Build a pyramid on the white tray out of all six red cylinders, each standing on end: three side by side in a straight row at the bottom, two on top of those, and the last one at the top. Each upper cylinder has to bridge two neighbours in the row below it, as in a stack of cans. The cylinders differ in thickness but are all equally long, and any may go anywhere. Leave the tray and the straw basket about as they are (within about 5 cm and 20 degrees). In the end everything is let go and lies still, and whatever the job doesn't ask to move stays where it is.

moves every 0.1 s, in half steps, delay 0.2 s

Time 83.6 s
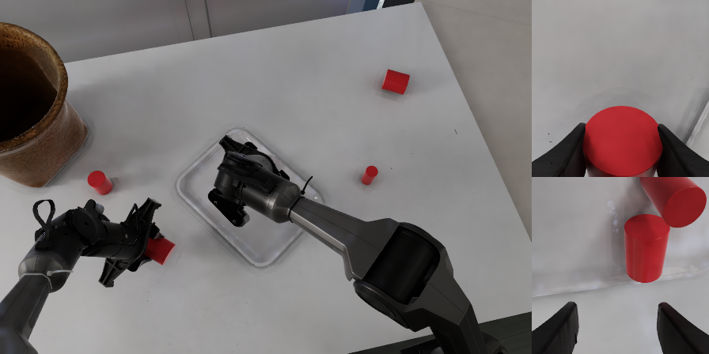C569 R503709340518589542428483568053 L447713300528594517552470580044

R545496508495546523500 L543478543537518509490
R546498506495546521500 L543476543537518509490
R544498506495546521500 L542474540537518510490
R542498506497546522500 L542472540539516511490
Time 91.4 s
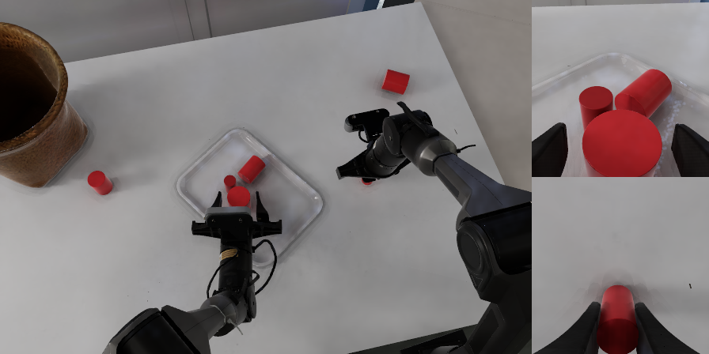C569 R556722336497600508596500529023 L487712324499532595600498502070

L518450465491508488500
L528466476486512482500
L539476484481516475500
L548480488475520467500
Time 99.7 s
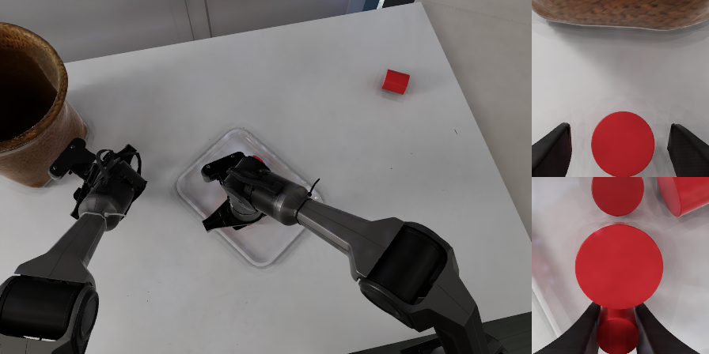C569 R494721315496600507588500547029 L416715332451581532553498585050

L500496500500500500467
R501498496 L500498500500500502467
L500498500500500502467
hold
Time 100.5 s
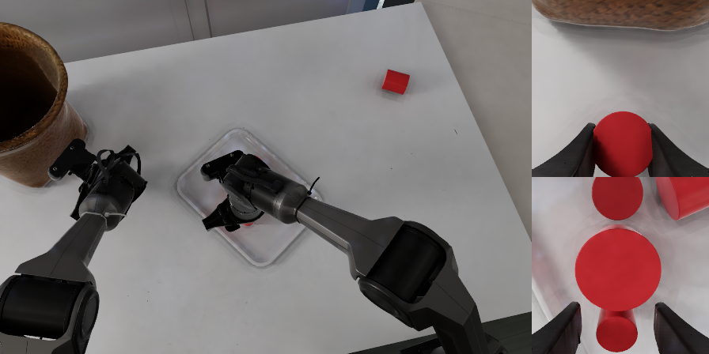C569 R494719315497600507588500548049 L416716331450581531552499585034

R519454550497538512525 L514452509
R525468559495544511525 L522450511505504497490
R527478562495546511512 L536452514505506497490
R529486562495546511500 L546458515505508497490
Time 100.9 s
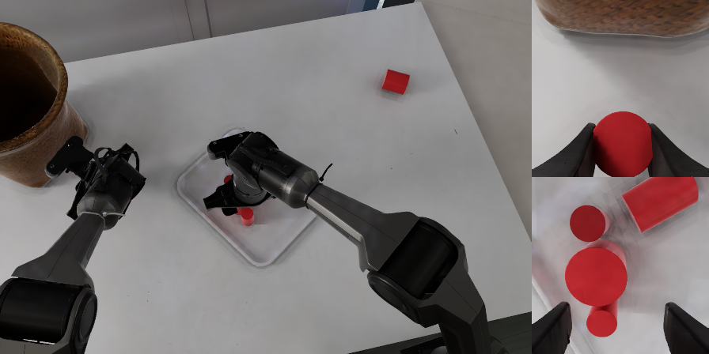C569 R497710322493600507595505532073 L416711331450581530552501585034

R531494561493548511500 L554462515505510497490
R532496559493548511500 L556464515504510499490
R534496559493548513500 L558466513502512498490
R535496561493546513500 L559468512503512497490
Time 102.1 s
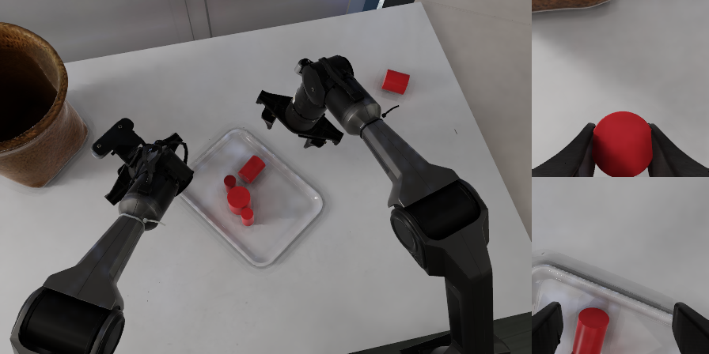C569 R515708354479597510586523454074 L441702335455580539567501574034

R558498559494546515500 L563476502503510497490
R559498555494546515500 L562478500503510497490
R562500553494546515500 L562480498503512497490
R564498552494546515500 L563484496501512496490
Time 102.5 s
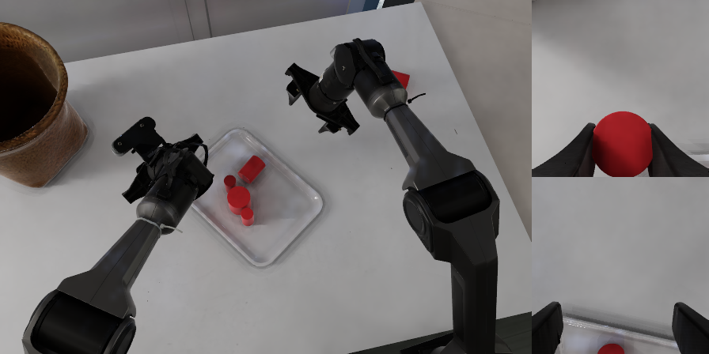C569 R523707363475596514571528435074 L449700335458580542571500571034

R566498550494546515500 L563484496501512496490
R569498549494546515500 L563484496501510496490
R544498531495532511500 L544488498501508496490
R547500529495530511500 L542492495500508498490
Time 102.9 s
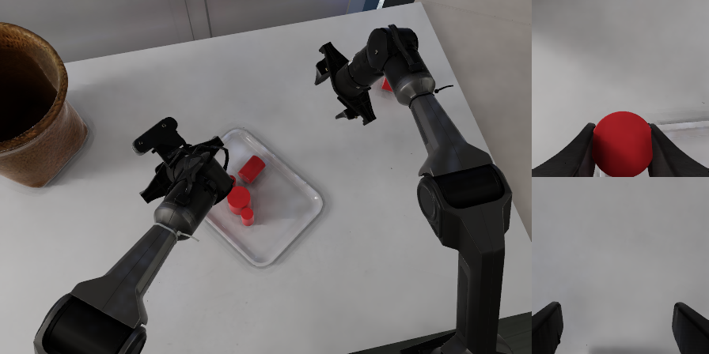C569 R534707372472594518549530418074 L458698335461580545575500566034

R552500531497534514500 L545494492498508498490
R542500524497526512500 L538494494500506498490
R551500528497530512500 L545494494500508498490
R560498534499534514500 L549494491499510496490
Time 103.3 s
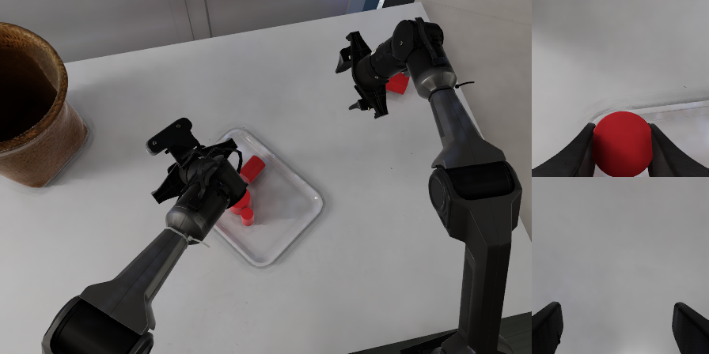C569 R543707378470593521529530409074 L465697334463580547578499563034

R545498527499528512500 L538494494499508496490
R555498529497532512500 L541496493498508498490
R560500532499534514500 L547496490500508498490
R548500525499528512500 L539496491500506498490
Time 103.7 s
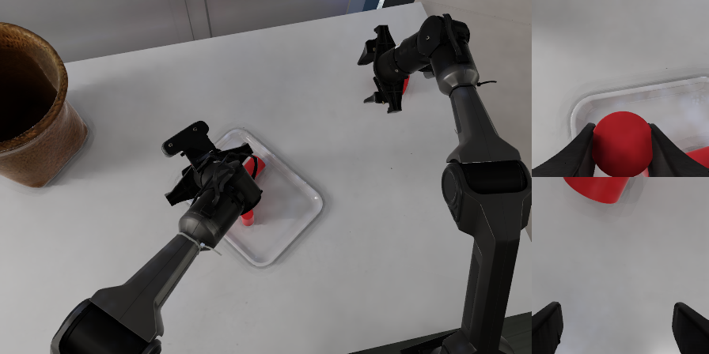C569 R551707383468592525514530406074 L470697333465581548581499559034

R553502520497528512500 L541498491500508498490
R552502522497528512500 L541498491501508496490
R550500522499528512500 L539498492499506496490
R534500514498520508500 L528498496
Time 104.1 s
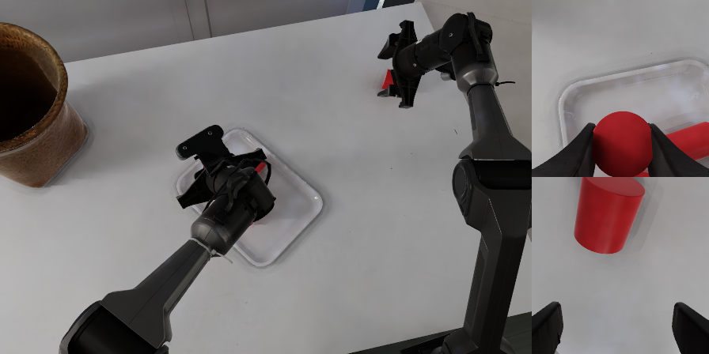C569 R560708387468590529496529404074 L476697331467581549583500556034

R526502510498516508500 L524500495500504498490
R522504511501514506500 L522502495
R522506509499514506500 L522504495
R522504509499512506500 L519504496500504498490
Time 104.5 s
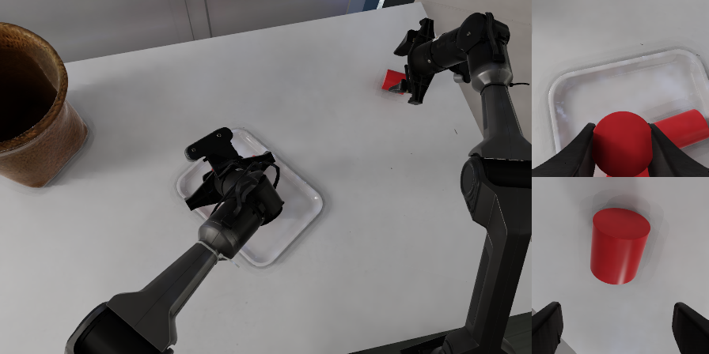C569 R567708390467589531484527405074 L479697330469581550584499554034

R519504508501512506500 L517502498
R515502507501510506500 L516500500
R515504507501510504500 L514500501
R515504507499510504500 L516500502
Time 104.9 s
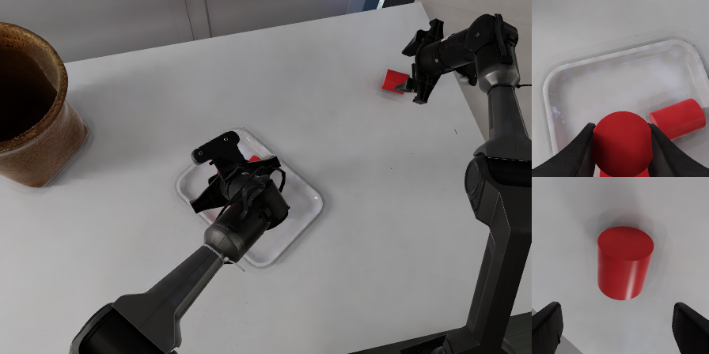C569 R571709391467589533477526406074 L482698329469581550585500552034

R513504507499508504500 L516500502501502496490
R507502506501506504500 L512498501
L510496502
L510496502
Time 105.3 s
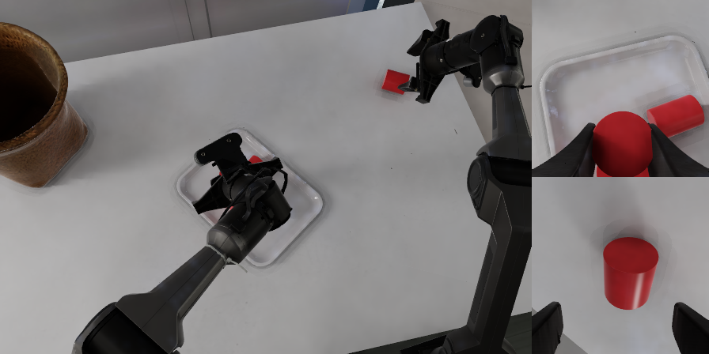C569 R573710392467588534473525407074 L483699329469581550585500552034

L510496502
L510496502
L510496502
L508496502
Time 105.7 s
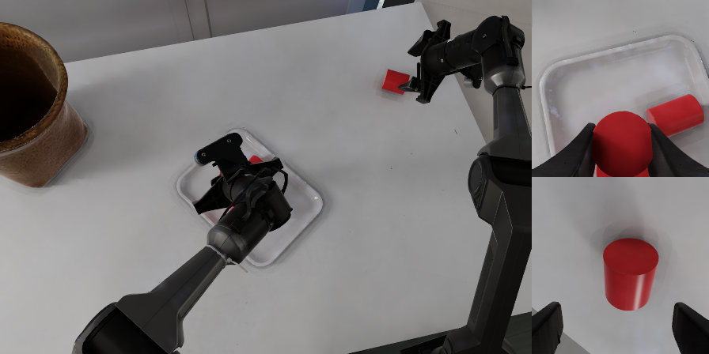C569 R573710392466588534472525407074 L483699329470581550585500552034

L504498499
R500496500
R500496500
hold
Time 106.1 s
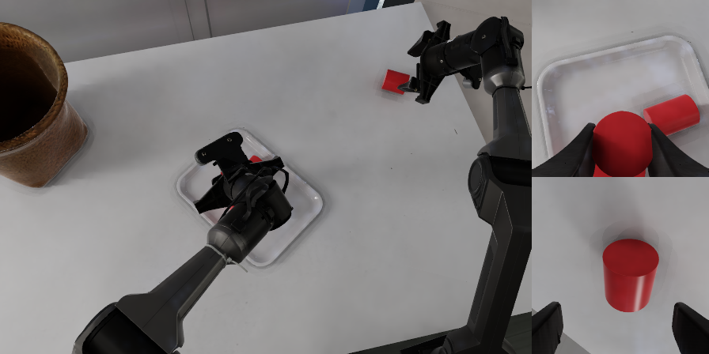C569 R573710392466588534471525407074 L483699329470581550585499552034

hold
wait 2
R495520503 L500506500
R493538505 L500512500
R488546506 L500514500
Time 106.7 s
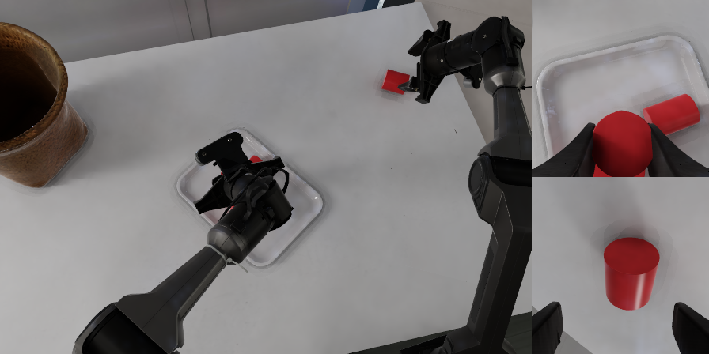C569 R573710392466588535471525408074 L483699329470581550585499552034

R487550505 L498518498
R487548503 L497518497
R487542501 L497520497
R487534501 L496518499
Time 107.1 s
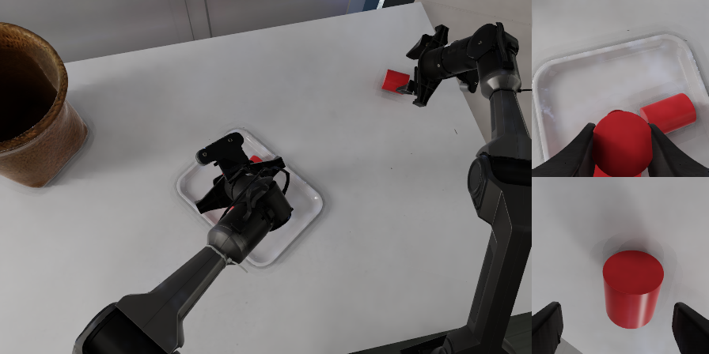C569 R573715393467587536471526408074 L484699329471581550585498552034

R490530500 L494516499499500504490
R490530500 L494516499
R490530498 L494514499
R490532498 L494514501
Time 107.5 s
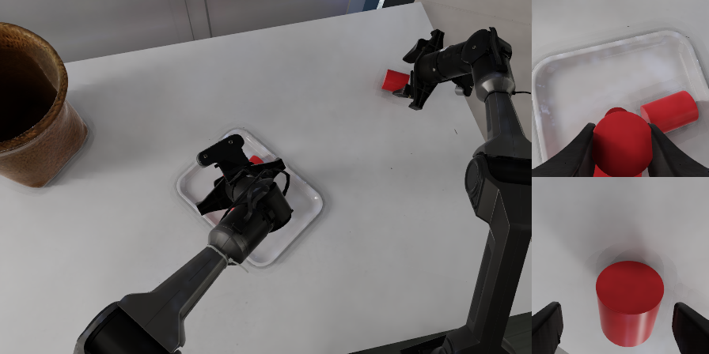C569 R573719393467587536471527408074 L484701329472582550585498552034

R490528498 L494512501
R492522498 L494512501
R492516498 L494510501
R492514498 L492510500
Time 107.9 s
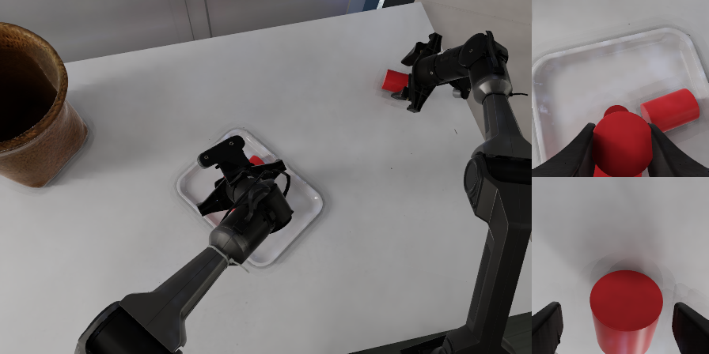C569 R572721393467587536471527408074 L485701329472582550585498552034

R492514498 L492508500
R492512498 L492508500
R492510498 L494506501
R494504499 L496504501
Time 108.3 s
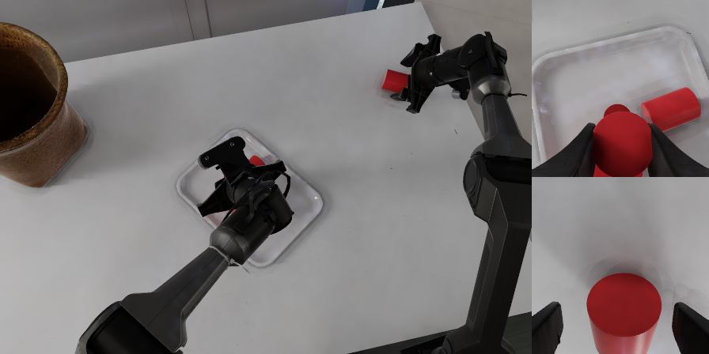C569 R572722393467587535471526408074 L484702328471582550586498552034

hold
hold
hold
hold
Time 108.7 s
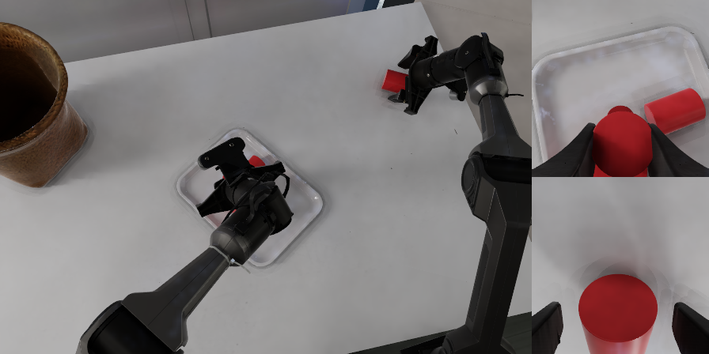C569 R571723393466588535471525408074 L484702328471581550586499552034

R502500500498500500460 L500500500500500500528
R500500500498500500460 L500500500500500500528
R500500498498500500460 L500500500500500500522
R501500496498500500460
R500500498498500500460
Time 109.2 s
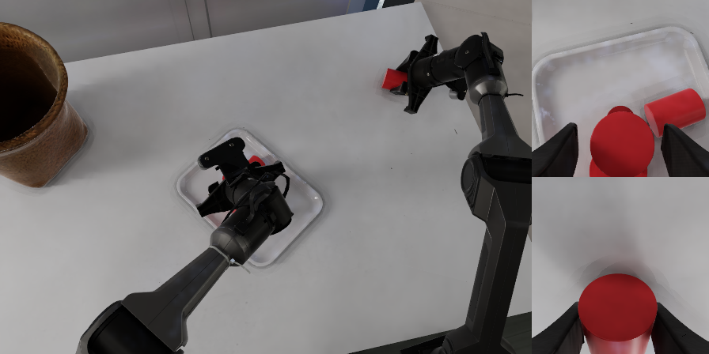C569 R571723394466587535471526408044 L484702328470581550586499552058

R500500498498500500460
hold
R500474500 L503476495
R500448500 L507452489
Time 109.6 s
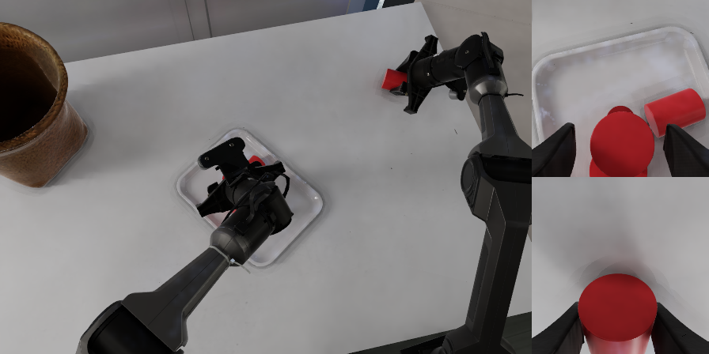C569 R571723393466588535471525408044 L484702328470581550586499552060

R482414500507494497490 L500432482494510499500
R465388500515488497490 L491416475491518496500
R446388502519482498490 L485434476487524493500
R438402502523480499490 L474462480485524493500
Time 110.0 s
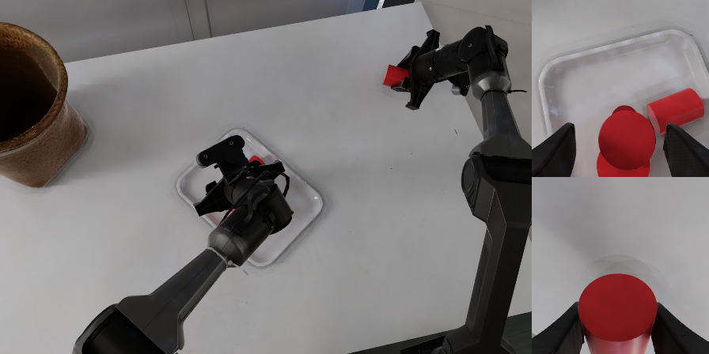C569 R570716393466588534472525407044 L484697327471582550587501549060

R434420499521478499490 L467488482485526494500
R453446499516484500490 L478494489489518493500
R449452500516484502490 L480494489494520492500
R440450501520480503490 L476492488494522490500
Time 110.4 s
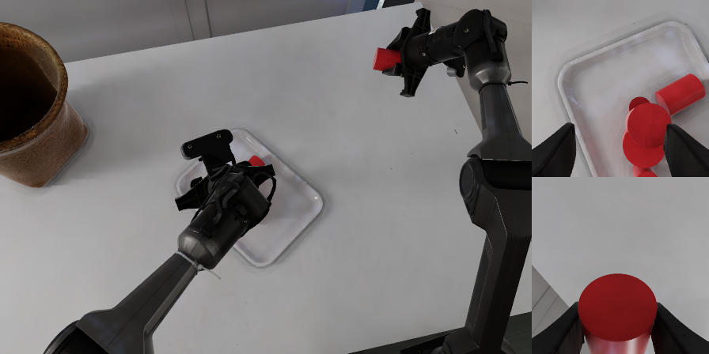C569 R560702392463585538483534408044 L479692324479586546593502537060

R430442500522478501490 L470494487494528488500
R448452502520484501490 L479492493496520491500
R443452499520484501490 L477492493500522490500
R435450497522482501490 L470492489503524488500
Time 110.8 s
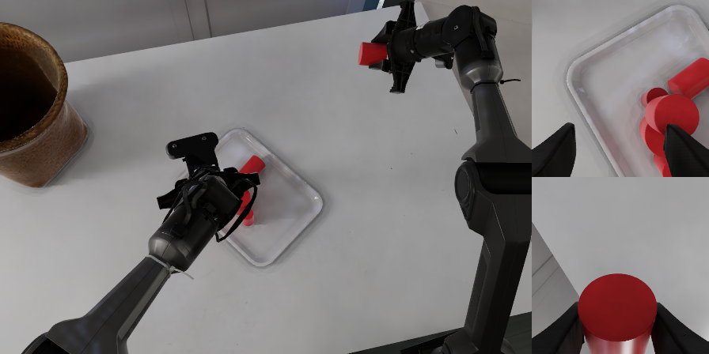C569 R551696392459582540493541409044 L474693323488589544597501526060

R427446496524478501490 L460494487505528487500
R449456499520484503490 L473490494505520489500
R444456495520484503490 L464488494510520490500
R436454491524482501490 L451486489514520491500
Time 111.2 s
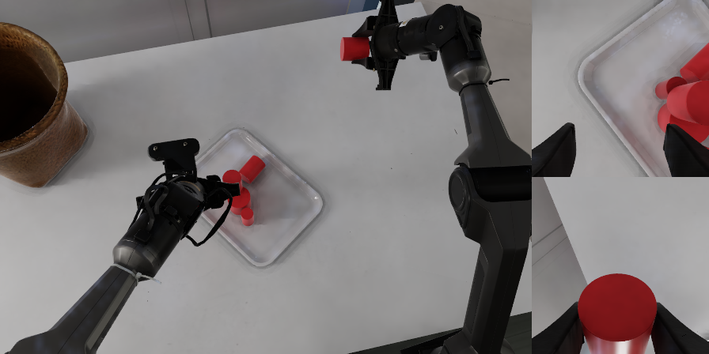C569 R540689390454578543504551414044 L466694321498590544599496511060

R430450490526480502490 L437488488518522492500
R421446486529478500490 L429486488524518495500
R418444481531476501490 L425484487527514500500
R421446480531478501490 L423482486528510502500
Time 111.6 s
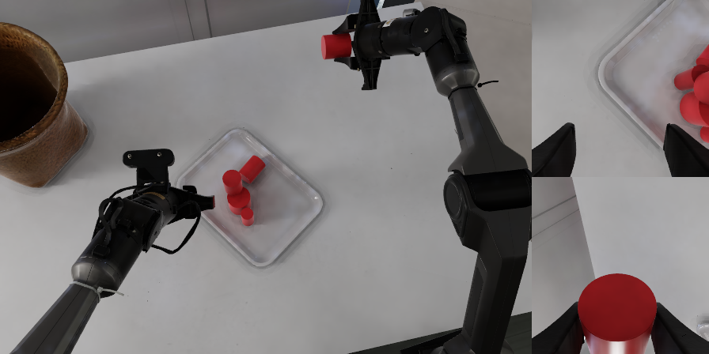C569 R531685388450574546512558419044 L458694318505587548600493502060

R423448478531478501490 L421480486525506506500
R425450477531480501490 L422480484524502510500
R425450477531480501490 L422480482522498511500
R426452473531482501490 L449480490517498506500
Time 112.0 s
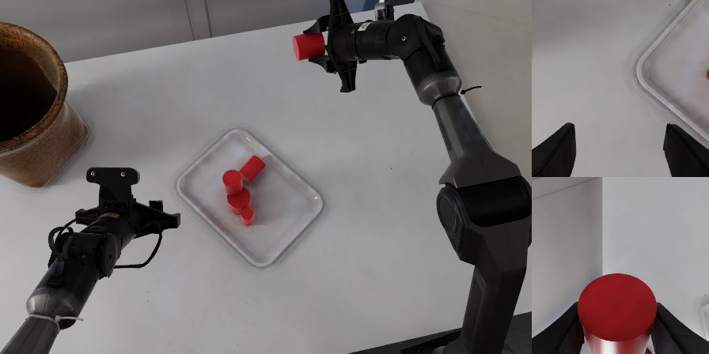C569 R518679383444568548523568430044 L444694314506581558600496495060

R427452469531482501490 L476482499512498503500
R430454467531482501490 L495484505508500500500
R430456463533482499490 L499486506507498497500
R433458460533484499490 L499486506505498497500
